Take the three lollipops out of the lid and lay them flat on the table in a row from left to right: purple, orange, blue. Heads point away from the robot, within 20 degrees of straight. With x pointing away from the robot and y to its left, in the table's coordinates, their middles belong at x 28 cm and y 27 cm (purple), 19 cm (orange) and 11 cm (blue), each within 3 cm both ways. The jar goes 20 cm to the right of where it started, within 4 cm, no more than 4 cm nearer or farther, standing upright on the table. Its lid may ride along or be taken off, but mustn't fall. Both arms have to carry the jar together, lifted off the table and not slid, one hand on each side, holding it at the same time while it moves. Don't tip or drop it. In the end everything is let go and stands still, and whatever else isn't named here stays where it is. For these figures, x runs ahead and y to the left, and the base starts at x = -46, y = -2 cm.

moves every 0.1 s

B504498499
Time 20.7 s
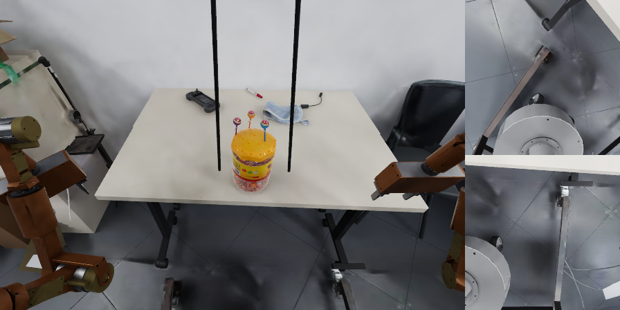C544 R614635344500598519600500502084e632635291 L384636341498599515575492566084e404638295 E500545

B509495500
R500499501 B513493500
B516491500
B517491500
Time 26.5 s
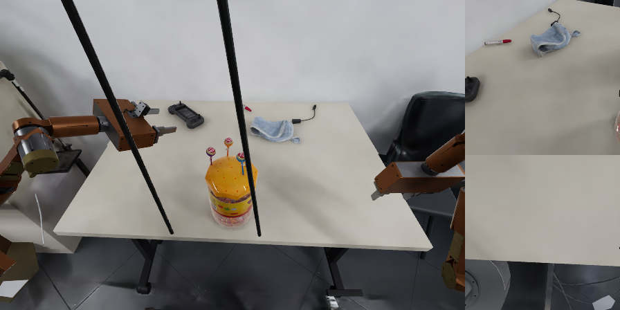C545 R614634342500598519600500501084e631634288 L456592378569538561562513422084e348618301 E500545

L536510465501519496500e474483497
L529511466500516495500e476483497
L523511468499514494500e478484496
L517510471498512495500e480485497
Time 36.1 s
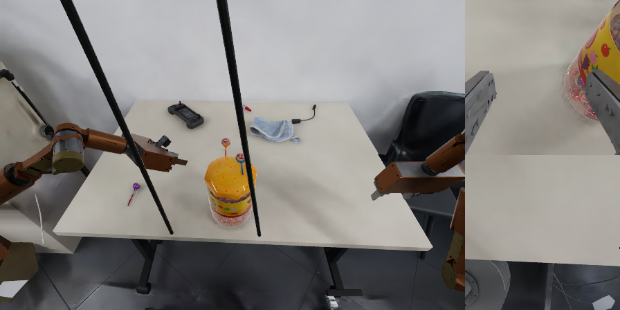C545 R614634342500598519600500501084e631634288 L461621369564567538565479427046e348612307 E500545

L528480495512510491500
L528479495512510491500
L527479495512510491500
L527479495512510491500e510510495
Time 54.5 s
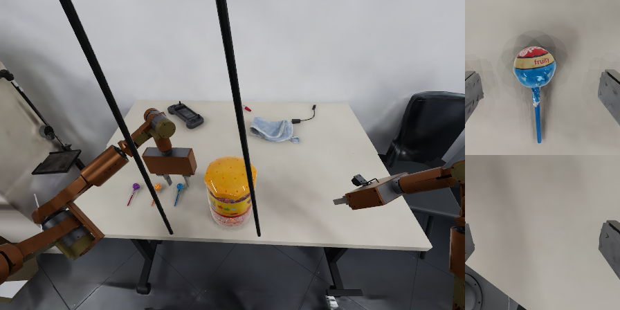C545 R583641346459584536585521548062e627643266 L452660375510600498598490486060e394619317 E500545

R487504501504495503500 L501496499505506495500
R487504501504495503500 L501496498506506495500
R487503501503495504500 L502496498506505495500
R487503501503494504500 L502497497505506495500
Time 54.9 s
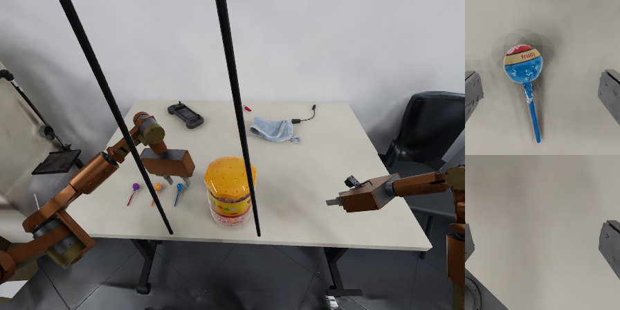C545 R578642347452579538580522556062e625644261 L453658374518598505596484475060e389622313 E500545

R486504501503494504500e502501492 L503497497505506494500e485505493
R487504501503495503500e502501492 L502497497505505494500
R488503500504495503500 L501497497505506495500
R487503501504495504500 L503498496505506495500
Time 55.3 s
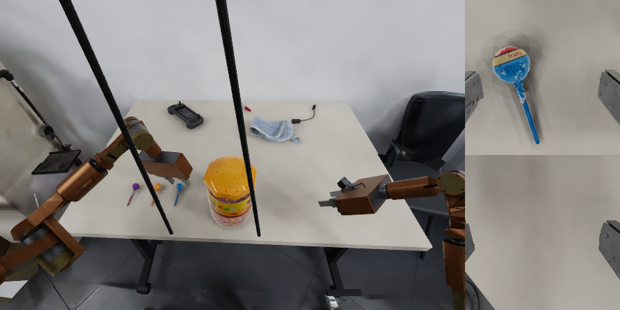C545 R572644347445574538574523564062e625645258 L454657373527596511591478465060e383624310 E500545

R487504501503495504500 L503498497505506495500
R486503501503494503500 L503498497505506495500
R486503501503494503500 L503498496505506494500
R487503501503495504500 L503499496505506494500
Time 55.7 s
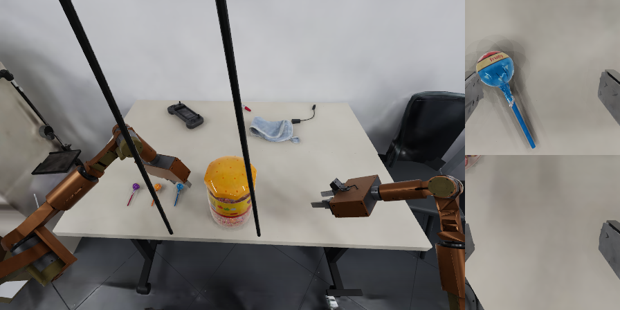C545 R566645348439570536568523570062e623646256 L456656372535592515586474456060e379627306 E500545

R487503501503495504500 L502499496505506495500
R487504501504494504500 L503498496505506495500
R487504501504494503500 L503498496505505495500
R487504501503495503500 L503498496505505494500
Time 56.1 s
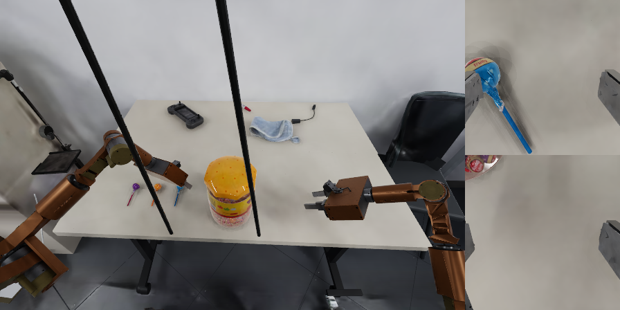C545 R560647348431564534559522578062e621646254 L458654370545587519578471445060e375629301 E500545

R486503501503495504500 L503498497505506494500
R487503501503495504500 L503499496505506495500
R487503501503495504500 L503499496505506495500
R487503501503494504500 L503498496505506494500
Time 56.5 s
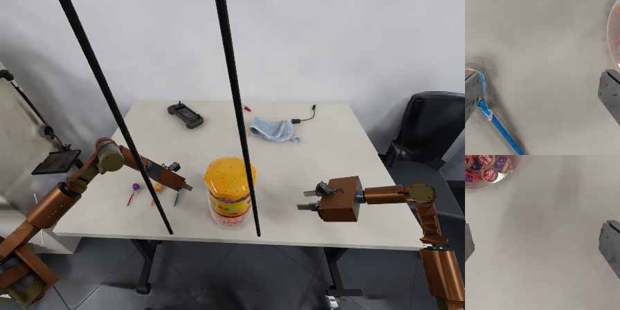C545 R554648349425558531551522583062e619647253 L459654368554581521570470435060e371632296 E500545

R487503501503494503500 L502498496505506495500
R487503501504495503500 L503499496505506495500
R486503501504495504500 L504498496505506494500
R487503501503495504500 L503498496505505494500
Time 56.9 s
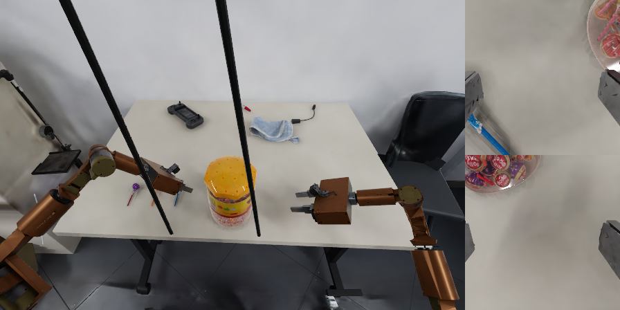C545 R550650349420553528544520588062e617647253 L461653367562575521562470427060e368633291 E500545

R487503501503495503500 L503498496506507494500
R487503501503494503500 L504498495507509493500
R487502501503494504500 L505497494507508492500
R486501502504495504500 L505498494507508491500
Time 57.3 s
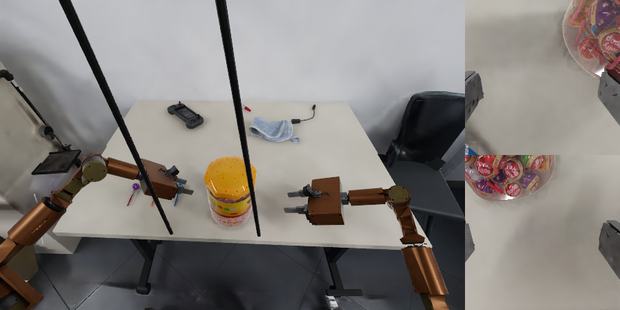C545 R543651349414546523534517593062e615647255 L463651364574564520547473416060e365635285 E500545

R486500502504495504500 L505498494507509491500
R487499501503494504500 L504498494507509492500
R487498501503494503500 L505498494508508492500
R486498501503495503500 L505498493508508492500
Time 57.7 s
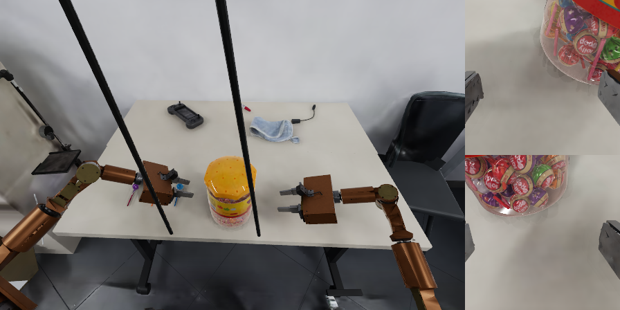C545 R537651350410540518526513596062e612647258 L465650362584552516531479407060e363636281 E500545

R487497501503495504500 L505498493507508492500
R488497501503495504500 L504498495506508493500
R492498501502497502500 L502499497504505495500
R490494501503496502500 L506495494504505494500
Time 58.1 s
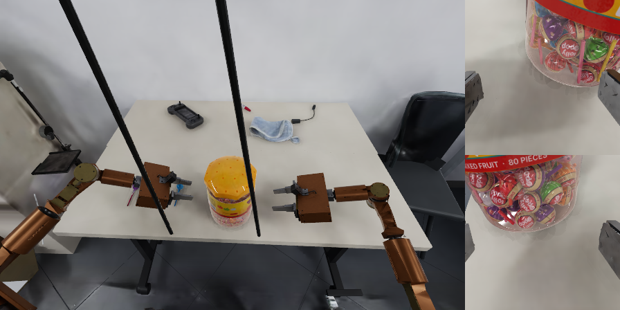C545 R533650351408536515520511597062e610647260 L466649360589544512521484404060e362637279 E500545

R486490502505493504500 L510490489507508493500
R485489502505492505500 L510489488508509492500
R485490501504493505500 L510490488507509492500
R486491501504493505500 L509492490507509492500
